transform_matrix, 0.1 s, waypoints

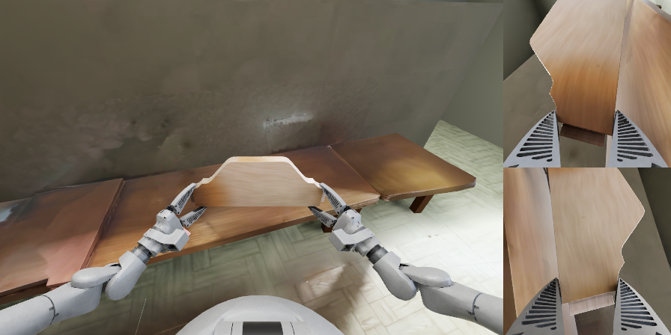R 594 -219 139, 87 48 8, 4 -23 97, 99. L 594 225 138, 87 -48 8, -4 -23 -97, 99. Base. Camera 43 23 675, 81 0 -59, 0 -100 0
right matrix: -0.489 0.037 0.871 0.594 0.845 -0.229 0.484 -0.219 0.218 0.973 0.081 0.139; gripper: 0.099
left matrix: -0.487 -0.042 0.872 0.594 -0.844 -0.232 -0.483 0.225 0.223 -0.972 0.077 0.138; gripper: 0.099
base: 0.000 0.000 0.000

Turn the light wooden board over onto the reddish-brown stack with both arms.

right matrix: -0.492 0.036 0.870 0.594 0.843 -0.231 0.486 -0.219 0.219 0.972 0.083 0.139; gripper: 0.088
left matrix: -0.494 -0.038 0.869 0.594 -0.840 -0.238 -0.488 0.223 0.225 -0.971 0.085 0.139; gripper: 0.088
base: 0.000 0.002 0.001
